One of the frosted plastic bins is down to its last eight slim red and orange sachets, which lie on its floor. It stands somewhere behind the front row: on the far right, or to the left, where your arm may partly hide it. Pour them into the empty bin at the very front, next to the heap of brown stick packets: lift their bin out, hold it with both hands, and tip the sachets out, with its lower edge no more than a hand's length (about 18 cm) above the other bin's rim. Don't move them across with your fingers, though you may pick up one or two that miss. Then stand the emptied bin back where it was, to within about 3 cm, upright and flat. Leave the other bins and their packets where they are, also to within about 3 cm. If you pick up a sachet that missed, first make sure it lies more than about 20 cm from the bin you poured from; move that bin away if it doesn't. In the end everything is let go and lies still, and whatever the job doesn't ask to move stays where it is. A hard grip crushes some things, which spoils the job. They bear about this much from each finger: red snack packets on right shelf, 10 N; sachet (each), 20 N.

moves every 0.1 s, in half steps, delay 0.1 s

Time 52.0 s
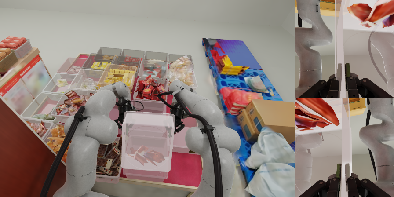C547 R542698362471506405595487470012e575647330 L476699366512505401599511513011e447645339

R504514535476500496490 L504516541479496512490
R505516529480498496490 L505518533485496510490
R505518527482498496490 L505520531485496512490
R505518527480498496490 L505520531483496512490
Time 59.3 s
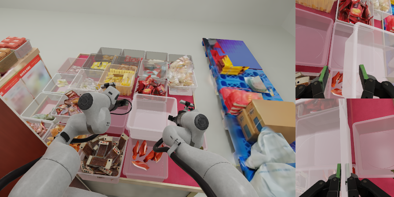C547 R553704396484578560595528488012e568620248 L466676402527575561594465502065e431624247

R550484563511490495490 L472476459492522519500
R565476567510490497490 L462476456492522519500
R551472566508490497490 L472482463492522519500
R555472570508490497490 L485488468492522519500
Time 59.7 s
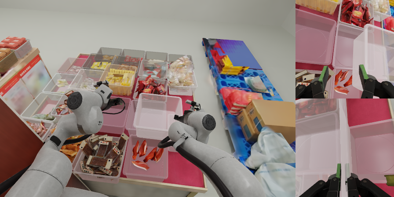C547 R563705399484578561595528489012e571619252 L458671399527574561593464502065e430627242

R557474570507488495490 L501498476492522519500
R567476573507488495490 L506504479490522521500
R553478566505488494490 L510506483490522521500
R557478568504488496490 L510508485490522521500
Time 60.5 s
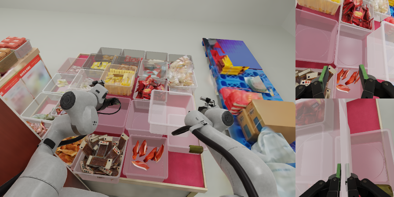C547 R585704406483576562595529490012e576618259 L456670397527575561594466500065e430628239

R565482573503488494490 L515508488490518517500
R576482578505488494490 L515508490491514511500
R563482573505490492490 L515510493493510505500
R566484577505490492490 L512510499496504502500
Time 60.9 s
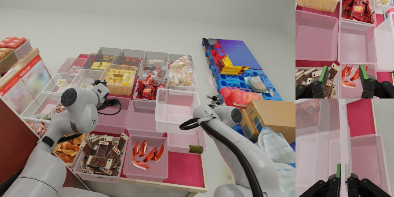C547 R595704410482576562595530491012e578618265 L457669395526578557596472494065e430628240

R568488581503490492490 L508510501
R577490588503488492490 L504506502
R564490581503490492490
R565494587503490492490
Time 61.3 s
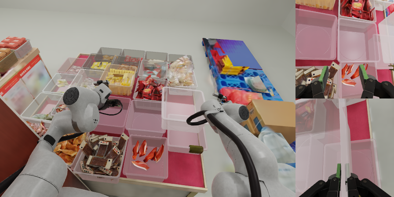C547 R605704415481576562595530492012e579618272 L458671395526579556596473493065e429627241

R567496593503490492490
R574498600503488490490
R565498591503490490490
R564504599503490490490
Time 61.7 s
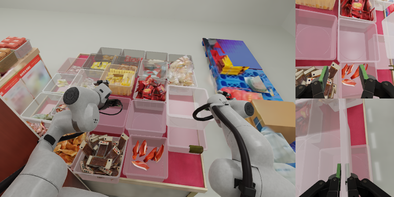C547 R614705422481576562595530492012e579619282 L458671395526579556596473493065e429627241

R561508605503490490490
R564512615503488490490
R554510602503490490490
R547516609503490490490
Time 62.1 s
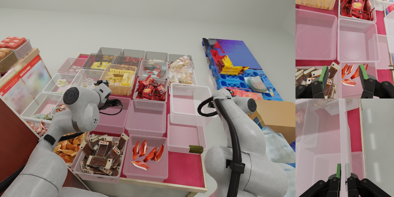C547 R621707430481576562595530492012e580622293 L458671395526579556596473494065e429627241

R540520615503490490490
R539522625503488490490
R533518610503488490490
R528524616503488492490
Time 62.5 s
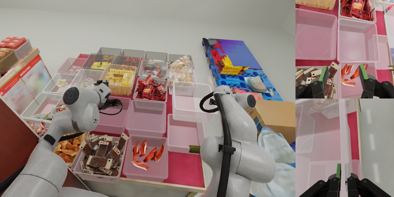C547 R626711440481576562595530492012e580627304 L458671395526579556596472494065e429627241

R522528621503490492490
R519530631505490492490
R514526614505490492490
R512530618503490492490
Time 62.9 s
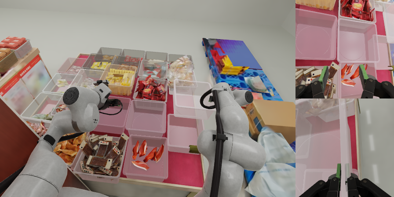C547 R629715451481576562595529493012e582633315 L458670395526579556596472494065e429627241

R512532620503490494490
R511532628505490494490
R508526613505492494490
R507528607505492494490
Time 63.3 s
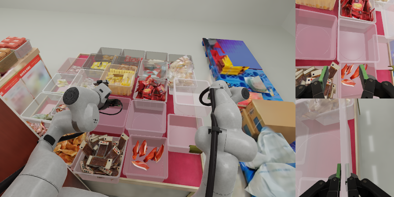C547 R632719462481577562596529493012e584641324 L458670395526579556596472494065e429627241

R504524599502492496490
R502520595504492496490
R501518589504492496490
R498516580505492494490
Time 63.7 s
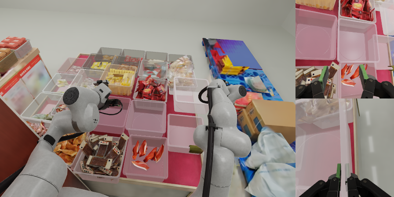C547 R633722470482577562596529493012e585649330 L458671395526579556596472494065e429627241

R495512566502490496490
R492510559502490496490
R492510555502490496490
R492510554503492494490
